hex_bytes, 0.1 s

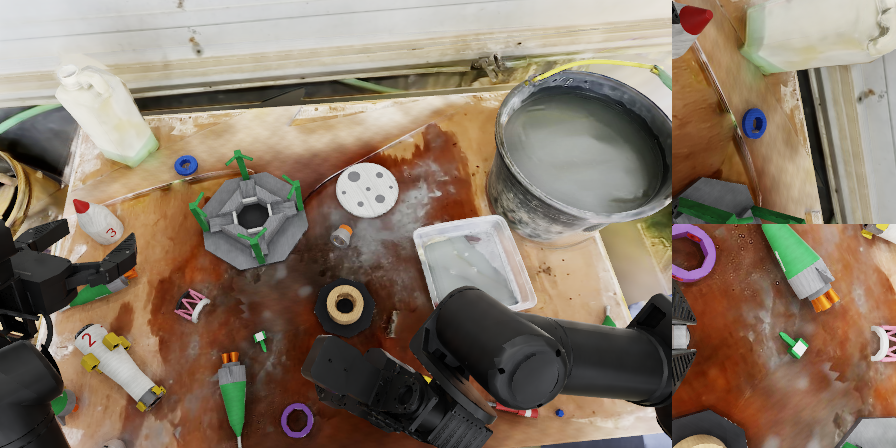R -11 688 84, -46 86 22, 43 0 90, 18. L -365 633 301, 17 57 81, 98 1 -22, 108. Camera 761, 0 90 44, 100 0 0

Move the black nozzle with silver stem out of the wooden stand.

8277F27CA804812803ADC800800800800800800000
